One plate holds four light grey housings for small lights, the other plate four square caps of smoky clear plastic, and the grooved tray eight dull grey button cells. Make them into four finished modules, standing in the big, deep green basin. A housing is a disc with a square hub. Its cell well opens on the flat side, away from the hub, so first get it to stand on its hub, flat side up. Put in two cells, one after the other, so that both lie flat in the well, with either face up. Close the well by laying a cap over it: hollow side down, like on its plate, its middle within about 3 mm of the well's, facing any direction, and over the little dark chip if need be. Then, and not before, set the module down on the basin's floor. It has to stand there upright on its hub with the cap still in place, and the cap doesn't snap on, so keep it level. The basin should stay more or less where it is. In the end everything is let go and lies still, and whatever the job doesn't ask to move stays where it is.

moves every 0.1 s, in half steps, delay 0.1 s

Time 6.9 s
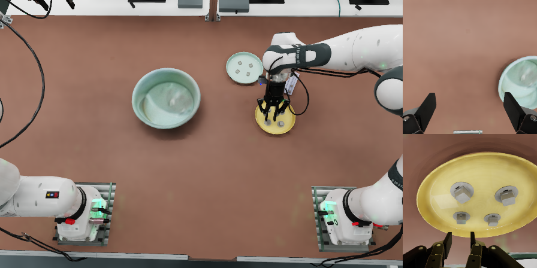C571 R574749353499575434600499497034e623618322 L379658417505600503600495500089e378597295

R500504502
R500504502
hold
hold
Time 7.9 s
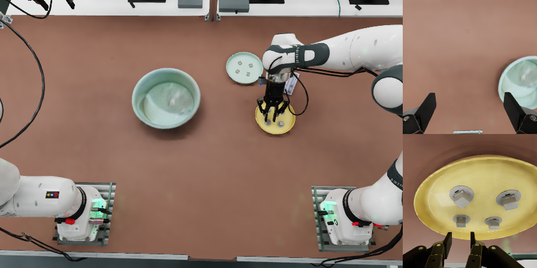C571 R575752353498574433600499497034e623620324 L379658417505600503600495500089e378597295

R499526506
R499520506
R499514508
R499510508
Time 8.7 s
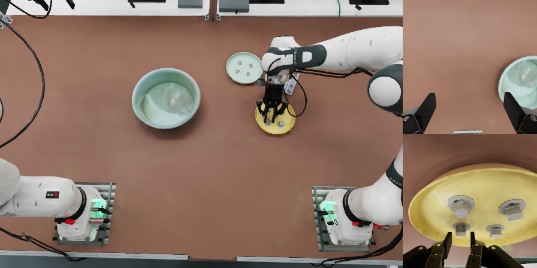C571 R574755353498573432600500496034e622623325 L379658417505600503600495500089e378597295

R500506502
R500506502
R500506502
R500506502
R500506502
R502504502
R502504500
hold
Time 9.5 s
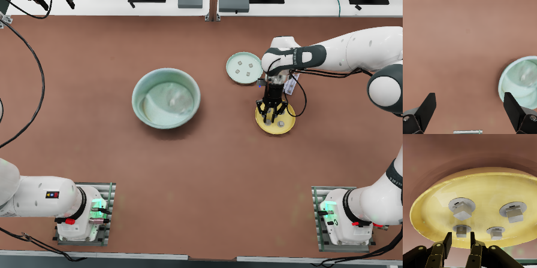C571 R574756353497574433600500496034e622623325 L379658417505600503600495500089e378597295

hold
hold
R502500498502498500471
R502500498502498500471
R502500498500498500472
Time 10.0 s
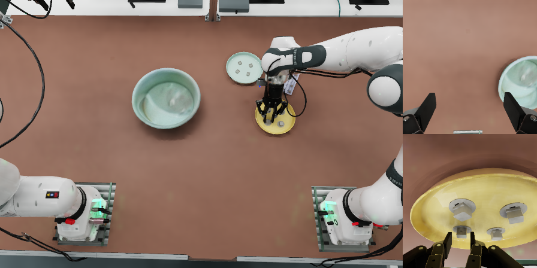C571 R574756354497574433600500496026e622623325 L379658417505600503600495500089e378597295

R502500496500500498487
R502500496500500498489
R502500496500500498489
R502500496500500498489
R502500496
R502500496
R502500496
R502500496
R502490496
R502482496
R502466498510502499490
R502452498520504498490
R497432506532508497490
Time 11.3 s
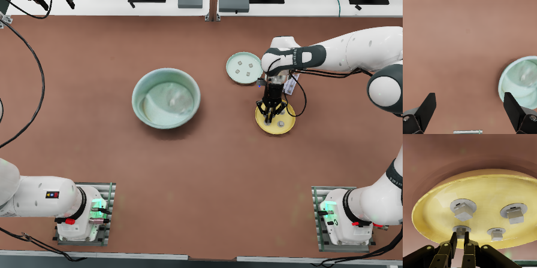C571 R574755354497575434600501496016e622621324 L379658417505600503600495500089e378597295

R491414507543510496490
R476410520551514493490
R463414529555516493490
R450432539559516492490
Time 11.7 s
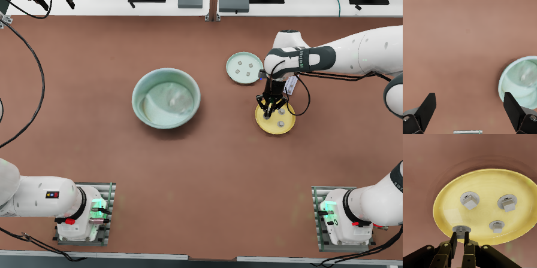C571 R571747359496587451600501492016e623612315 L379658417505600503600495500089e378597295

R445450549561516490490
R444468559566516486490
R443480565568518487490
R443488567568518485490
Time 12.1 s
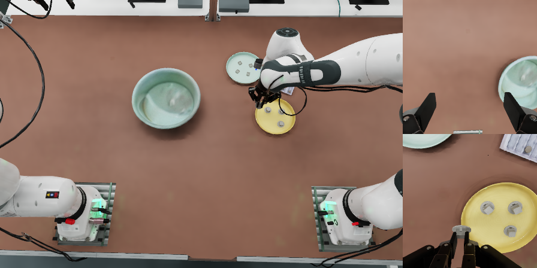C571 R560741368497598482599500485016e620604304 L379658417505600503600495500089e378597295

R441492569568518485490
R443496567568518485490
R441502567568518485490
R446514563564516484490
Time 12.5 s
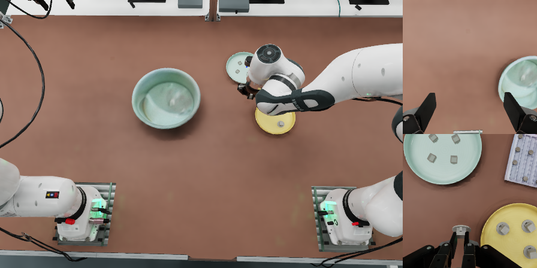C571 R551740378506598518597499476016e613604300 L379658417505600503600495500089e378597295

R448526561562516484490
R452534562560516484490
R456538560558516484490
R469538553554514481490
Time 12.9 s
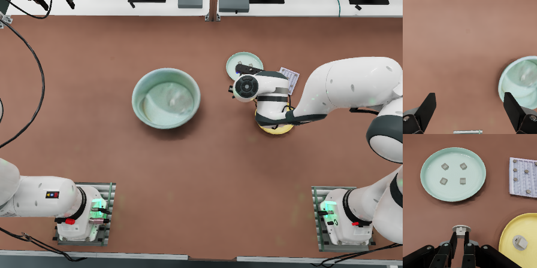C571 R545743384516587546595499469016e602608297 L379658417505600503600495500089e378597295

R477534548552514481490
R484526541548512483490
R489518535544510486490
R491518531531506491490
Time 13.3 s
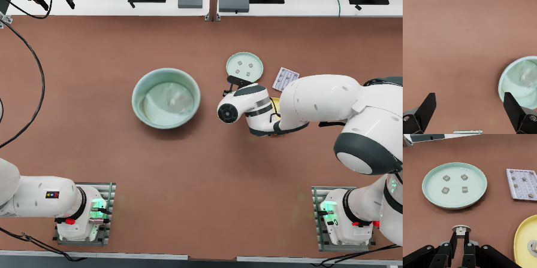C571 R543750387527572564593498463016e590616294 L379658417505600503600495500089e378597295

R493520527521504494490
R495520528512502497490
R497520528510502499490
R498516524508502501490
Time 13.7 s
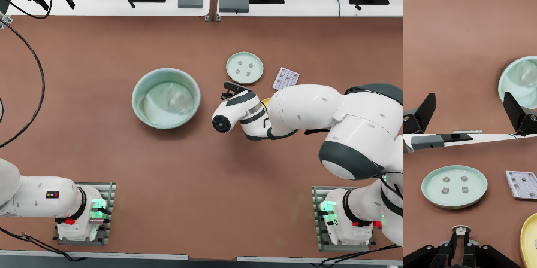C571 R542754388530566568592498461016e584621293 L379658417505600503600495500089e378597295

R496516522508502501490
R494512520508500501490
R494510520506500501490
R494508518506500501490
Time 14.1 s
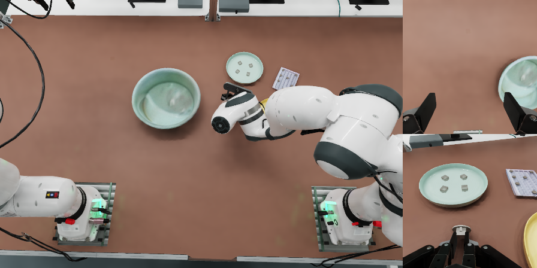C571 R542756388531566569592498461016e583623294 L379658417505600503600495500089e378597295

R494508516
R496508516
R496508516
R496508516
R496508516
R497508514
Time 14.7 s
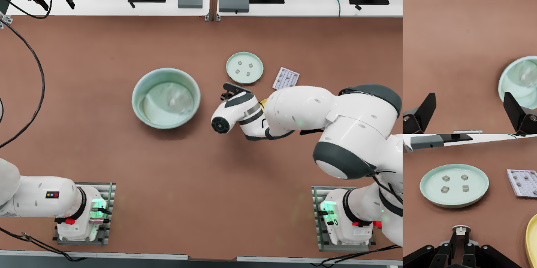C571 R542756389531565569592499461016e582624294 L379658417505600503600495500089e378597295

R499508510
R502508504
R502506500
R504506498
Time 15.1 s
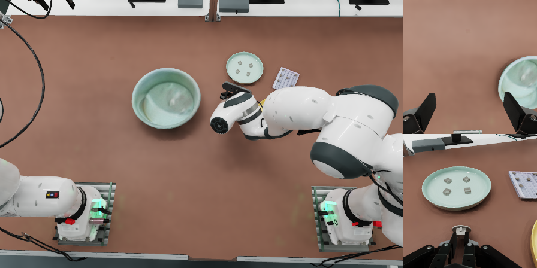C571 R541756391531564571592500461016e581625294 L379658417505600503600495500089e378597295

R504506496
R504506496
R504506496498500500534
R504506496498500500534
R504506496498500500534
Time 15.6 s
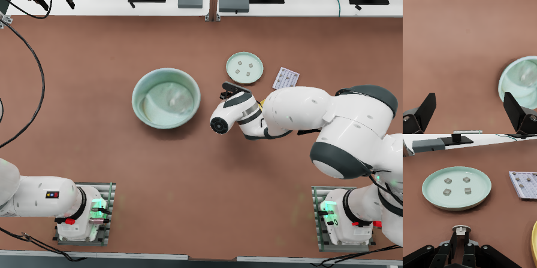C571 R541757391531563571592500461021e581625294 L379658417505600503600495500089e378597295

R502502498498500502523
R496494500500500502511
R496492500
R496492498
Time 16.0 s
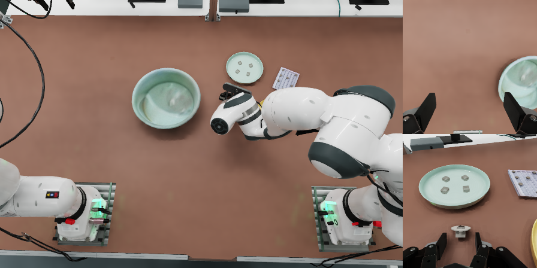C571 R542758391531563571592499460050e581626295 L379658417505600503600495500089e378597295

R496492498
R496492498
R496492498
R496492498
R496492498
R498482504
R499472510
R504464519
R513458527
R518460526
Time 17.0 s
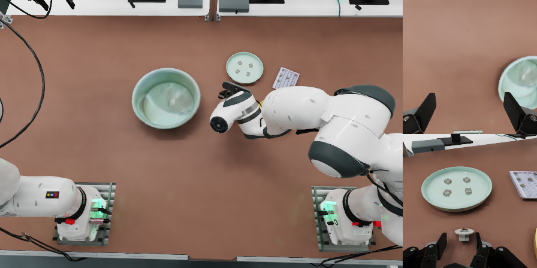C571 R541757393531563571592501460050e581626295 L379658417505600503600495500089e378597295

R518466522
R513474511496496498460
R508480503496496498460
R506484499496496498460
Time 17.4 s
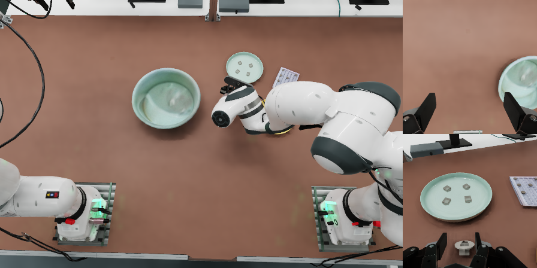C571 R543754396531563571591501459042e583625297 L379658417505600503600495500089e378597295

R504484496496496498474
R504484496496496498489
R504484496
R506484497
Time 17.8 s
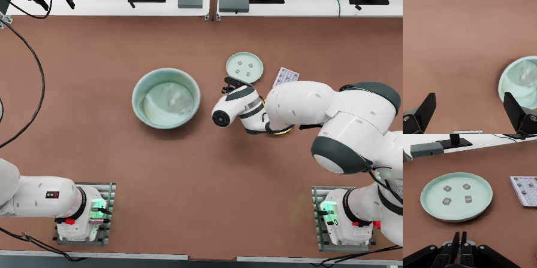C571 R543754396531563571591501459009e583625297 L379658417505600503600495500089e378597295

R506484497
R506484497
R508486497
R509488495
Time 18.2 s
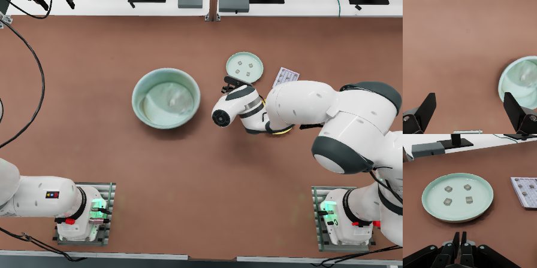C571 R542754397530563571592501460009e583625297 L379658417505600503600495500089e378597295

R509490495
R509490495
R504492484
R501494474
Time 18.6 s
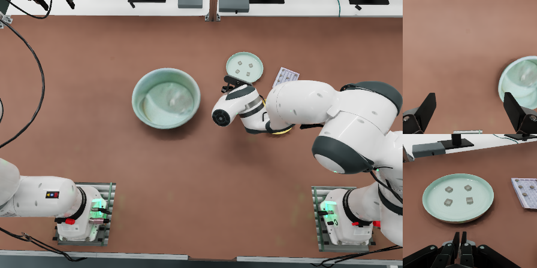C571 R542753397530564571592501460009e583624297 L379658417505600503600495500089e378597295

R497496466
R494496457
R493496451
R495494449
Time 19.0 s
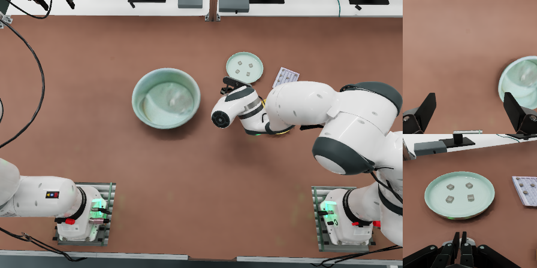C571 R541754395529564571592500462009e583624296 L379658417505600503600495500089e378597295

R497494449
R501492452
R506490460502506498500
R509486469502508500500
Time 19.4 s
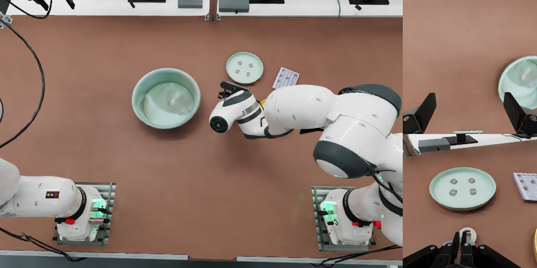C571 R538754390528564571593500464009e583624294 L379658417505600503600495500089e378597295

R512482477500508500500
R514480481500508500500
R516478479490502503500
R516478475477496508500
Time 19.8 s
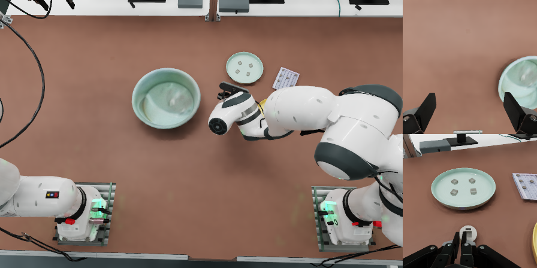C571 R537753389528564572593500463009e583622294 L379658417505600503600495500089e378597295

R519482472461486512500
R523482470448478515500
R525482468438474516520
R525482466434470516520
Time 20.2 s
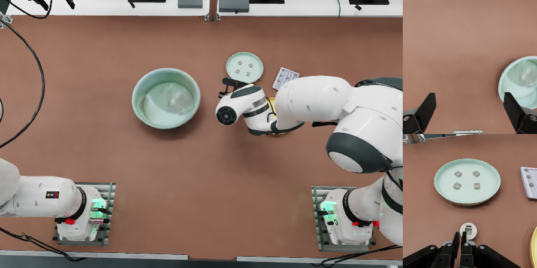C571 R537752388518577561596500472009e590618297 L379658417505600503600495500089e378597295

R520482464430468513519
R513486465435468512507
R505492466451476509500
R501494466451476507500
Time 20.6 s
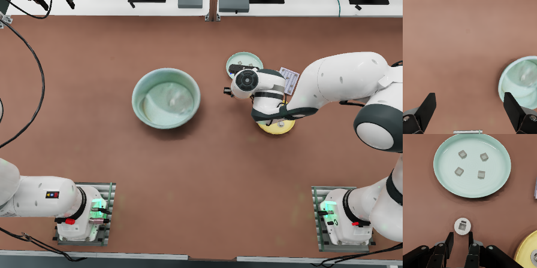C571 R540750386505593535599499488028e603612305 L379658417505600503600495500089e378597295

R504498464447476503500
R500498464448474501500
R494496475452476499500
R487502485466486501500
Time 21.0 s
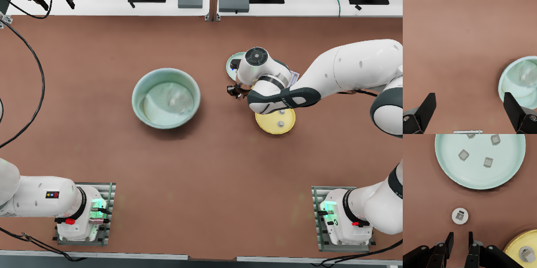C571 R543748383501599513600499501028e611612310 L379658417505600503600495500089e378597295

R483510486476492502500
R479516486484498502500
R480516482488500503500
R481512484490500503500
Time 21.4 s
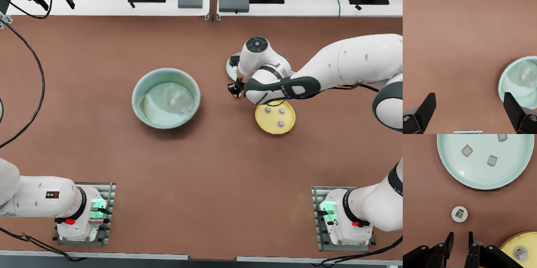C571 R543748383501600505600499506028e614613313 L379658417505600503600495500089e378597295

R485510485490500503500
R485508486490502503500
R485508486490502503500
R487508487492502501500
